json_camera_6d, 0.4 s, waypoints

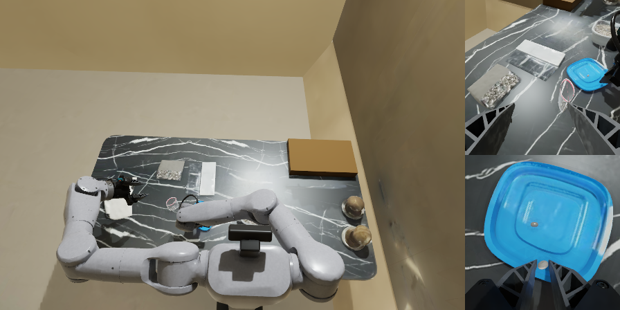R -161 321 1318, 7 33 94, 97 22 -14, 12. L -391 155 1235, 65 5 76, 49 73 -47, 58. Camera 1305, 0 -54 -84
{"right": {"position": [-0.161, 0.321, 1.318], "rotation": [0.252, -0.919, 0.302, 0.965, 0.218, -0.143], "gripper": 0.012}, "left": {"position": [-0.391, 0.155, 1.235], "rotation": [0.581, -0.681, -0.447, 0.495, 0.731, -0.470], "gripper": 0.058}}

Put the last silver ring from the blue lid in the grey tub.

{"right": {"position": [-0.161, 0.314, 1.307], "rotation": [0.255, -0.921, 0.296, 0.965, 0.221, -0.142], "gripper": 0.002}, "left": {"position": [-0.391, 0.155, 1.235], "rotation": [0.581, -0.680, -0.447, 0.495, 0.731, -0.469], "gripper": 0.058}}
